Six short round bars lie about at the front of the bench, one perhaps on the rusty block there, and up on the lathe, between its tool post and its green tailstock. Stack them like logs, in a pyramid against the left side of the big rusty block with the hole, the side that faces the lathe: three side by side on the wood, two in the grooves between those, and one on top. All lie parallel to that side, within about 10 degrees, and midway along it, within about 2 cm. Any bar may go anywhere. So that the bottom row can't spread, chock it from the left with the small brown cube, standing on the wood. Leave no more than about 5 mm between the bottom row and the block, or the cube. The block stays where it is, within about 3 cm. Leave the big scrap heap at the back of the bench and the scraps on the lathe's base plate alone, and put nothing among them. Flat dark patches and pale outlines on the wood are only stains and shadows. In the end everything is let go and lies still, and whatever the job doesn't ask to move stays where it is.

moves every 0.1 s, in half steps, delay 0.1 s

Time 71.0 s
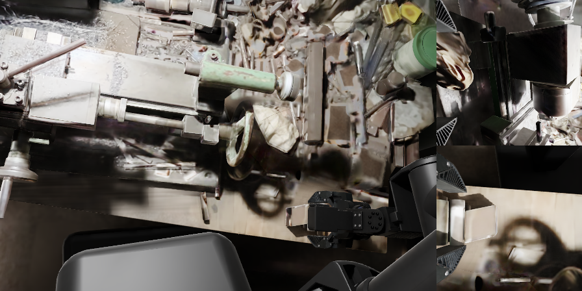C575 R594713248483598501507500600073e594566259 L393658270529559576594499465108e406654158

R491438511500494500460
R481430519500490500460
R468432534502478500465
R459438541502470500484e450440448
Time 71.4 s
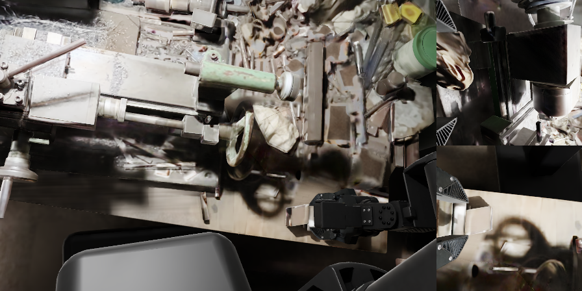C575 R591701250482598499502501600041e586557255 L393658270529559576594499465108e406654158

R470464528502480500494e479462457
R487484519504492502500
hold
hold
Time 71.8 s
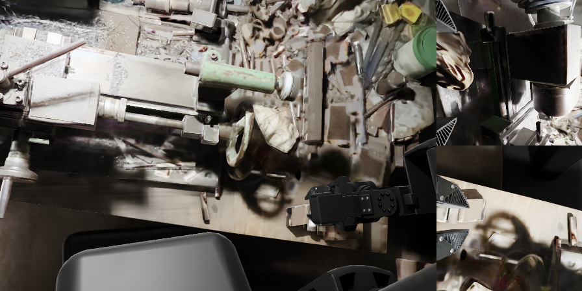C575 R587695255482598498490500600031e581550249 L393658270529559576594499465108e406654158

hold
hold
R496502496498498500500e500502502
R483508489494488502500e500504506
R466516480490474505500e501510514
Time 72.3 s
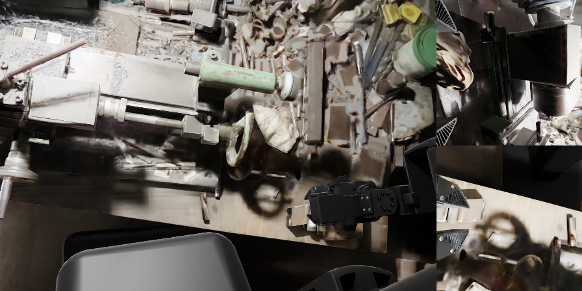C575 R586695254482598497488501599031e581551249 L393658270529559576594499465108e406654158

R450520472484462507500e502516522
R439522464482450507500e502520526
R435524463483442509500e502524530
R431524463483436509500e503528534
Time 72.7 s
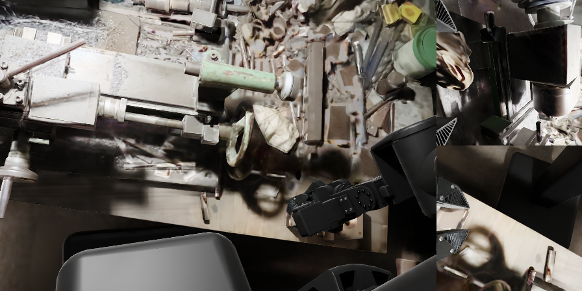C575 R576699248481596481460510591031e581554253 L393658270529559576594499465108e406654158

R432524471485430509500e503530536
R430522481491426511500e503532536
R429520493497426512500e501532534
R426518505503428512500e500532532
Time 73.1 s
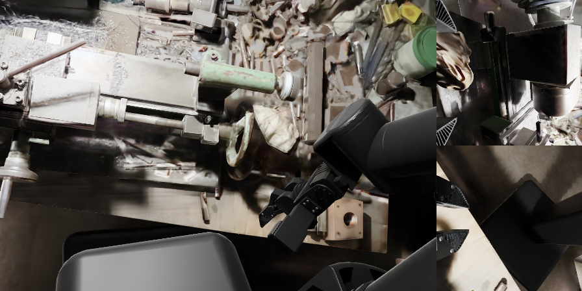C575 R564703242490593464420514559031e582559260 L393658270529559576594499465108e406654158

R421514520509432511500e502532528
R416510528513436513500e502530526
R414506534515442515500e502528522
R415500538517452515500e501524520
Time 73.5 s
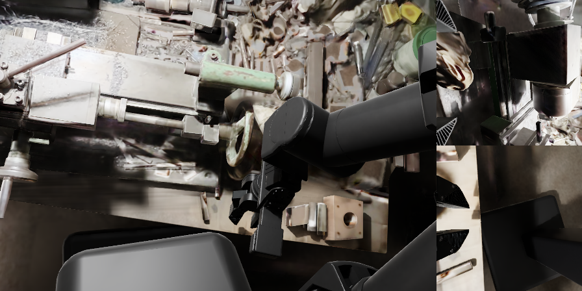C575 R550706247500595468401505516031e582565265 L393658270529559576594499465108e406654158

R421496540519462513500e501520516
R430492535517470511500e503516512
R444492524513478509500e503512508
R465494515509486507500e500508506
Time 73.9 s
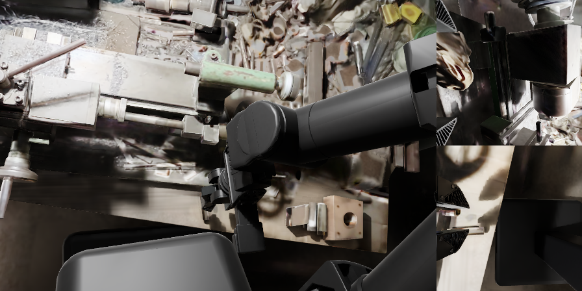C575 R536705254500598480401498490031e582569268 L393658270529559576594499465108e406654158

R484498505504494504500e500504502
hold
hold
hold
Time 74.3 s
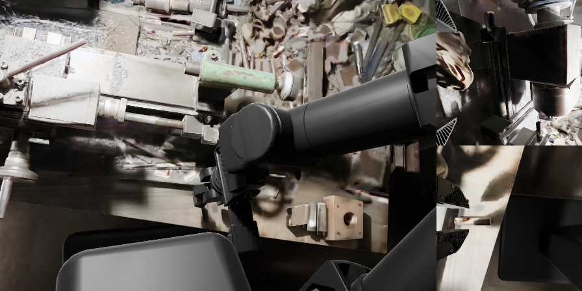C575 R533705256498599483401496486031e582570269 L393658270529559576594499465108e406654158

hold
R502512496
R501524492
R503530488
R503526488
R503526490
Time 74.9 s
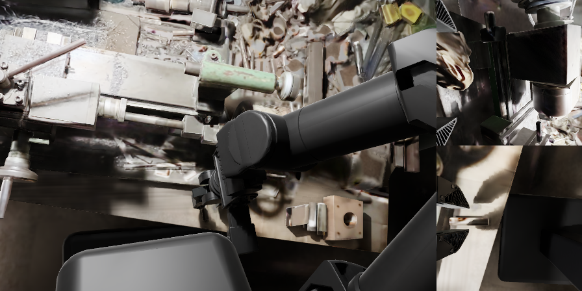C575 R533709255498599483401496486031e581573271 L393658270529559576594499465108e406654158

R501528492
R501524492
R502518496
R502514498
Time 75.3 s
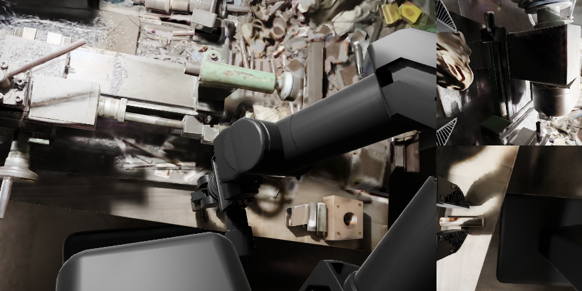C575 R533713254498599483401496486031e580576273 L393658270529559576594499465108e406654158

R502508498500498500470
R502502498500498500470
R502500500500500500479
R502500500498500500488
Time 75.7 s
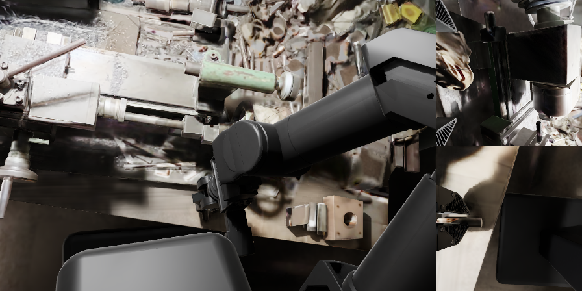C575 R533715253498599483401496485013e579577274 L393658270529559576594499465108e406654158

R500500500500500500488
R500500502500500500488
R500478504
R501458508
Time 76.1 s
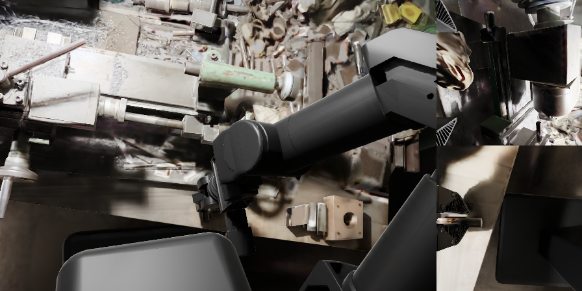C575 R533714253498598483401496485014e580576273 L393658270529559576594499465108e406654158

R517434511502508498490
R537420509502514496490
R558420504502524494490e578442412
R568426503502532494490e583448400
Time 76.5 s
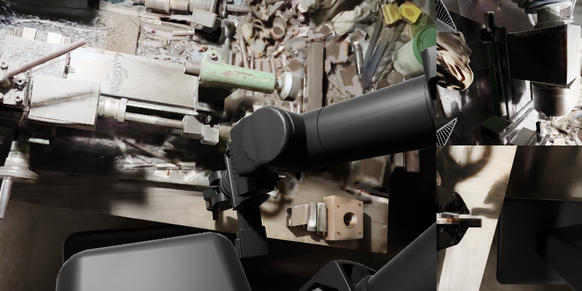C575 R539701254500598482400498492014e587567263 L393658270529559576594499465108e406654158

R572430497500524496490
R574430498502516498490
R544458505502508500490
R515486507
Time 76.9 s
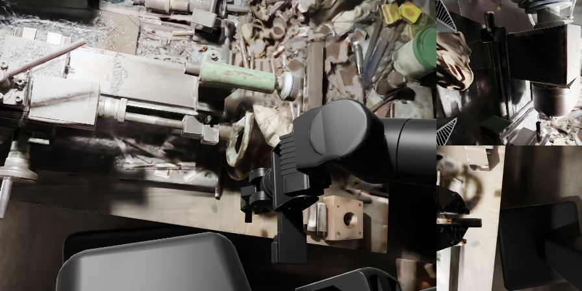C575 R552688253500598481400501506014e600558245 L393658270529559576594499465108e406654158

hold
hold
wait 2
R506504504e498498498
R527518512504502502490e496498500
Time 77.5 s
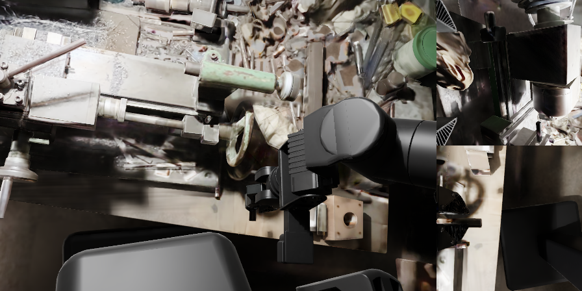C575 R553687253499598482400501507014e601558242 L393658270529559576594499465108e406654158

R558534520506504502490e494496498
R590544519504504500490e492494501
R617544509e490494501
R636540490e490492499
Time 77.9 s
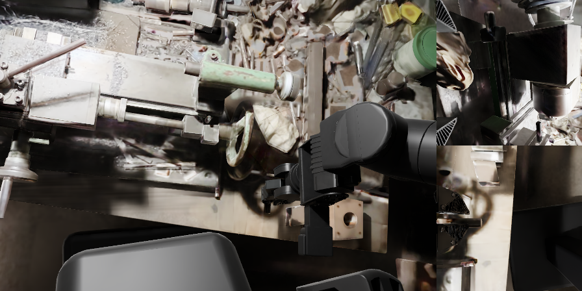C575 R569695258497599486400498507014e600557242 L393658270529559576594499465108e406654158

R640530472498502496490e492490497
R631516458494502494490e492490495
R609504456492502495490e492492495
R570500469496502496490e494494496
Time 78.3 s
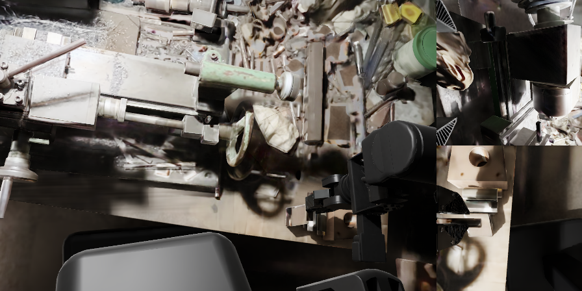C575 R591699252498599484400499506014e599555241 L393658270529559576594499465108e406654158

R531498486e496496498
R508498497
hold
hold
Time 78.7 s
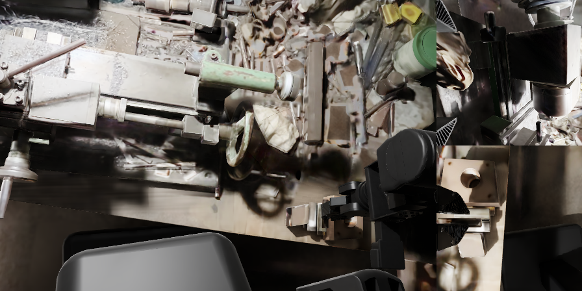C575 R597699249499598483400501507014e599555241 L393658270529559576594499465108e406654158

hold
R502512498
R502524494
R501530490
R499530490
R499530490
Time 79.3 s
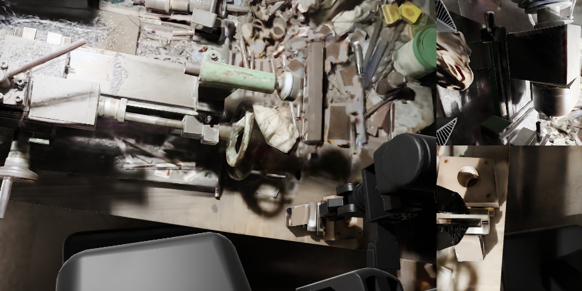C575 R598703249500599483400501507014e601557243 L393658270529559576594499465108e406654158

R499522492
R500514496
R500512498
R498508500500500500514
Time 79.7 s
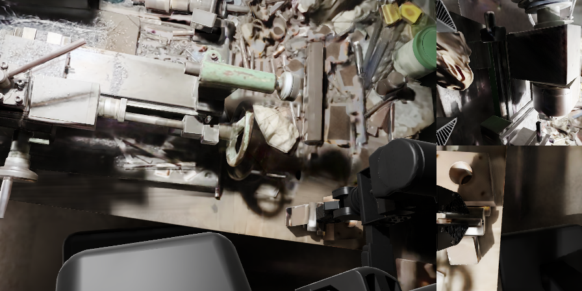C575 R598707247500598483400501507014e603560245 L393658270529559576594499465108e406654158

R498504500500500500508
R500502500500500500506
hold
hold
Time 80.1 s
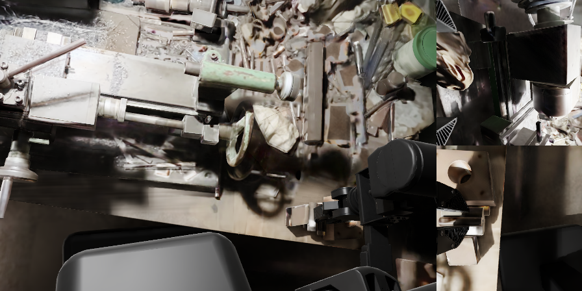C575 R598708247500598483400501507021e603560245 L393658270529559576594499465108e406654158

hold
R498478504
R499456508
R501436512
R503426512
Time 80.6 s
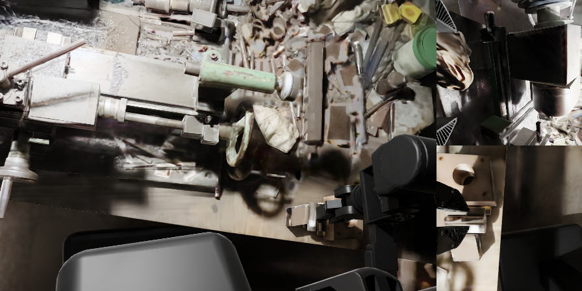C575 R597701248499598482400500507021e599556241 L393658270529559576594499465108e406654158

R503422510502500498539
R503422508502500498539
R502422504502500500531
R502422506502500500512
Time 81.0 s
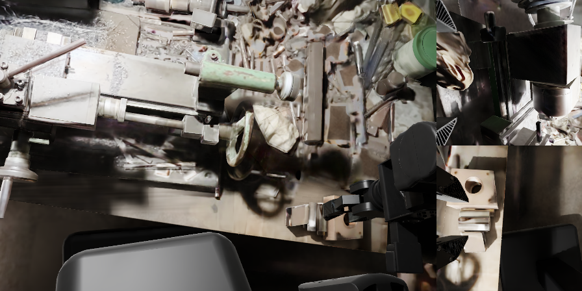C575 R597687248499598482400501507052e592548234 L393658270529559576594499465108e406654158

R504452506
R503482508
hold
Re508502495
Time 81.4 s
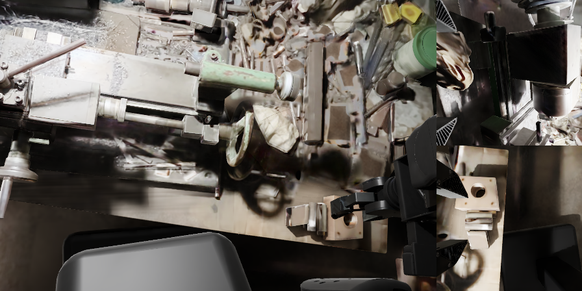C575 R598679249500598482400501507059e587544228 L393658270529559576594499465108e406654158

Re508502495
hold
hold
hold
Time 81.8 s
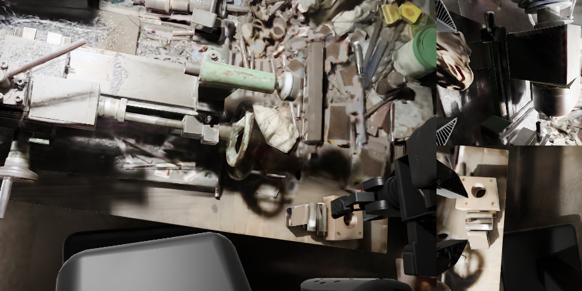C575 R598679249500598482400501507059e588544228 L393658270529559576594499465108e406654158

hold
hold
hold
hold
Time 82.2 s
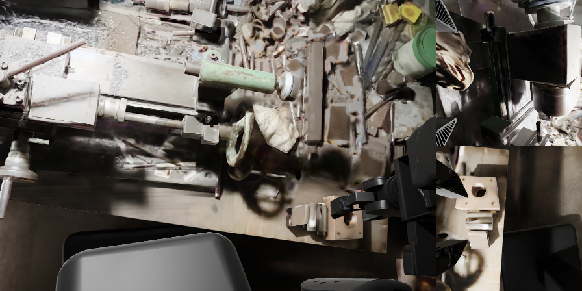C575 R597679249500598482400501507059e588544228 L393658270529559576594499465108e406654158

hold
hold
hold
hold
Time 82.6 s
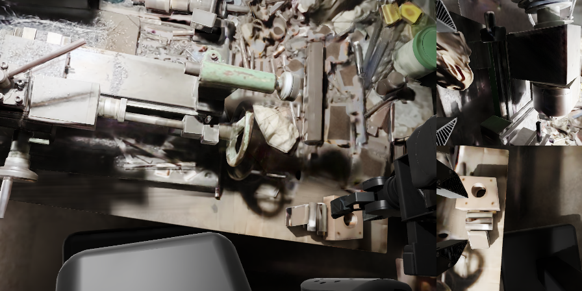C575 R598679249500598482400501507059e588544227 L393658270529559576594499465108e406654158

hold
hold
hold
hold
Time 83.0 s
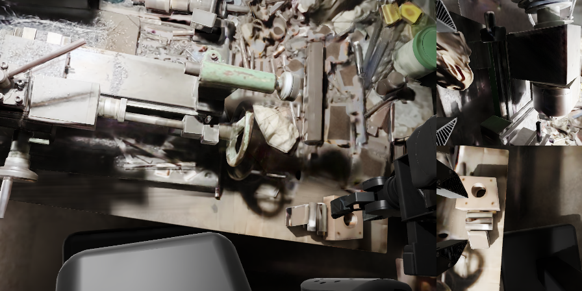C575 R598679249500598482400501507059e588544227 L393658270529559576594499465108e406654158

done
